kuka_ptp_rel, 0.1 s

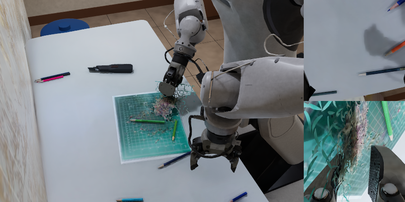R joints -94 -27 28 -128 -142 -15 33, 204 -114 52, 56 44 -70, 55 43 71, 24. L joints -26 -25 52 -129 59 -44 -39, 249 271 135, 0 0 -100, -85 53 0, 90. Camera 585 687 814, -28 -69 -67, -93 37 0

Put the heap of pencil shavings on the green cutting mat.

R: PTP_REL {A1 -0.33, A2 0.12, A3 -0.25, A4 0.55, A5 -0.34, A6 0.59, A7 -0.06}
R: GRIP(26.0)
L: GRIP(90.4)
